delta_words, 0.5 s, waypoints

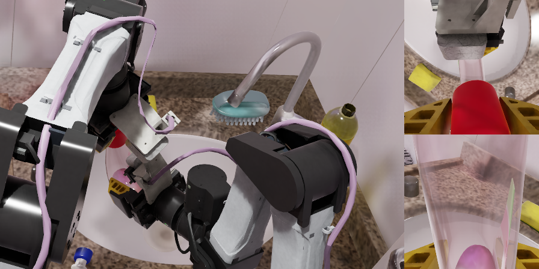R 76 808 644, -70 24 67, 59 -32 74, 40. L 40 675 615, 21 96 19, -59 28 -76, 39. Camera 856, 18 72 67, 97 -25 0

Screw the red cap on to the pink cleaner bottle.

R right 2 down 4 near 2 tipnear 1 cw 1 tipright 1 close 16 L right 2 up 2 away 2 tipaway 1 tipright 1 close 2
